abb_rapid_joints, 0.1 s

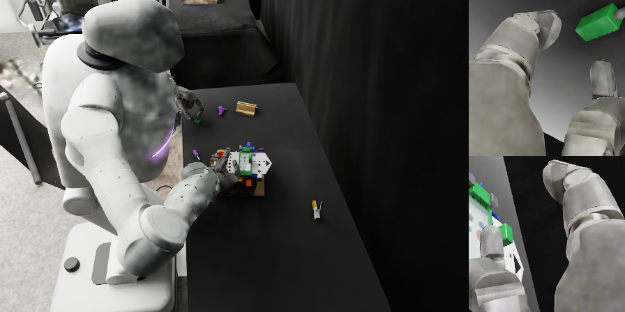R joints 90 -62 -33 123 15 -28 5, 336 -27 200, 19 98 -1, -29 7 95, 48, tips -51 -67 200, -48 -125 200, -24 -78 97, -5 -82 91, 16 -87 80. L joints 71 -77 -50 107 -61 -59 -11, 222 387 40, 22 -31 -92, 66 75 -9, 35, tips -47 73 197, -45 115 197, -25 77 99, -5 79 94, 14 83 85. Camera 259 -829 1058, 8 68 -73, 99 -12 0
T_ROB_R: MoveAbsJ [89.7,-62.4,-33.2,123.1,14.6,-28.2,5.5], vmax, fine, tool0;
T_ROB_R: g_MoveTo 48.2;
T_ROB_R: Set_thumb [-51.2,-67.2,199.6];
T_ROB_R: Set_index [-48.4,-125.4,200.5];
T_ROB_R: Set_middle [-24.3,-77.8,96.6];
T_ROB_R: Set_ring [-4.5,-81.7,91.4];
T_ROB_R: Set_little [16.2,-87.3,80.5];
T_ROB_L: MoveAbsJ [71.4,-77.0,-49.9,107.1,-61.0,-59.2,-11.3], vmax, fine, tool0;
T_ROB_L: g_MoveTo 34.5;
T_ROB_L: Set_thumb [-47.1,72.8,197.5];
T_ROB_L: Set_index [-45.2,115.4,197.2];
T_ROB_L: Set_middle [-25.3,76.8,99.4];
T_ROB_L: Set_ring [-5.3,79.2,94.0];
T_ROB_L: Set_little [13.7,82.8,84.6];

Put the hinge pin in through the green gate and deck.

T_ROB_R: g_MoveTo 49.5;
T_ROB_R: Set_thumb [-51.2,-67.4,199.6];
T_ROB_R: Set_index [-48.3,-125.0,200.4];
T_ROB_R: Set_little [16.2,-87.4,80.4];
T_ROB_L: MoveAbsJ [53.0,-77.6,-30.0,106.3,-68.6,-59.6,-17.7], vmax, fine, tool0;
T_ROB_L: g_MoveTo 37.2;
T_ROB_L: Set_thumb [-46.7,73.6,197.3];
T_ROB_L: Set_index [-45.1,115.2,197.1];
